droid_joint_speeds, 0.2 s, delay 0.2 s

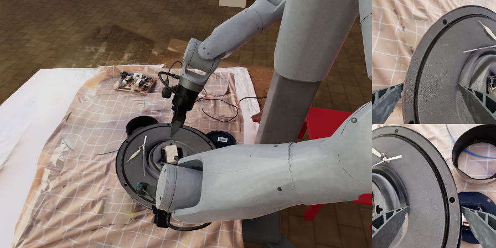R joints -84 -77 40 -78 64 34 -29, 317 56 121, 28 38 -88, 18 -92 -34, 76. L joints 108 -44 -75 -79 -63 34 -11, 285 299 120, 35 -36 -86, 6 -91 41, 77. Camera 148 642 752, 15 -69 -71, -98 -21 0

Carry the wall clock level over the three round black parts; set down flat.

[0.24, -0.44, -0.16, 0.90, -0.14, -0.31, 0.32, 0.10, -0.51, -0.15, 0.34, 0.96, 0.34, -0.28, -0.59, 0.09]
